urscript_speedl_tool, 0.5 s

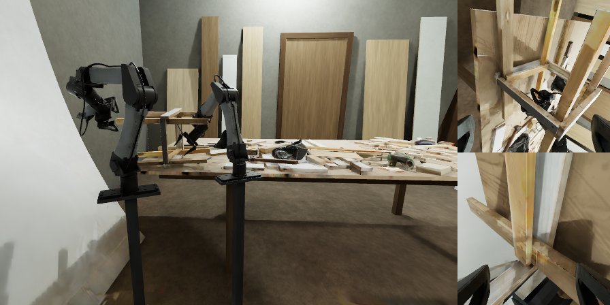R -269 243 1262, -70 69 -18, 70 72 1, 74. L -500 69 1018, 15 60 78, -18 -76 62, 98. Camera 333, 0 20 98, 100 -1 0

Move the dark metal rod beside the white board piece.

speedl(in_tool([0.020, 0.033, -0.085, -0.52, 0.43, 0.22]), a=5) # right
rq_move(61) # right
speedl(in_tool([0.000, 0.000, 0.000, 0.00, 0.00, 0.00]), a=5) # left
rq_move(0) # left
